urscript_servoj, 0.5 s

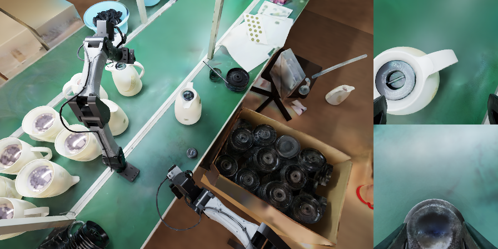R joints 81 118 77 -7 1 5, 86 123 51, 11 65 -75, 97 -23 -5, 47. L joints 29 109 119 -66 4 1, 416 619 267, 52 20 -83, 44 -90 5, 89. Camera -5 2 959, 36 22 -90, 53 -85 0
servoj([1.4136, 2.0682, 1.3447, -0.1299, 0.0139, 0.0880]) # right
rq_move(134) # right
servoj([0.5122, 1.9042, 2.0734, -1.1599, 0.0748, 0.0212]) # left
rq_move(24) # left

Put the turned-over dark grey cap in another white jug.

servoj([1.3684, 2.0229, 1.1574, 0.4783, 0.1987, 0.7756]) # right
rq_move(251) # right
servoj([0.2761, 1.6229, 1.7587, -1.0594, 0.3611, 0.1445]) # left
rq_move(21) # left
